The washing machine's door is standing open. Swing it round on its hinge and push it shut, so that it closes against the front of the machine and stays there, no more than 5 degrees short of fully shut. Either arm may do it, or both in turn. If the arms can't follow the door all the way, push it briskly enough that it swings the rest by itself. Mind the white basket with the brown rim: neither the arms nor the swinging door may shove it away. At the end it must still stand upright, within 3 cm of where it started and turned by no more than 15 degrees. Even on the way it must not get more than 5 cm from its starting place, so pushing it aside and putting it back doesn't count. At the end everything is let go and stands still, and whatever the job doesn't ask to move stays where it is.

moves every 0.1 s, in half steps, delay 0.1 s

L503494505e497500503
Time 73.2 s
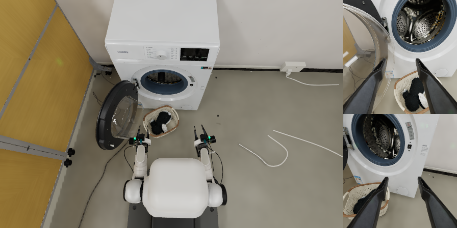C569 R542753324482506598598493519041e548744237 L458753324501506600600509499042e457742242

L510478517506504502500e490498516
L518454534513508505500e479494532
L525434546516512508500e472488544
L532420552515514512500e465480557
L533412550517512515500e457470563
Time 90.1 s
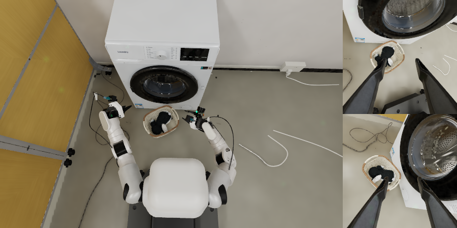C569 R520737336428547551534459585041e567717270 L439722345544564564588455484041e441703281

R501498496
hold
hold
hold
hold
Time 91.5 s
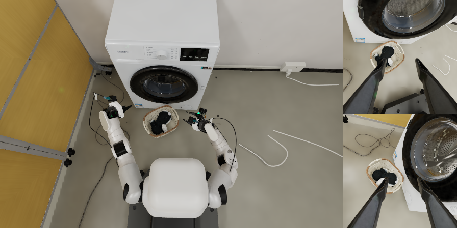C569 R521736335426544550534460585041e569718269 L439722345544564564588455484041e441703281

done
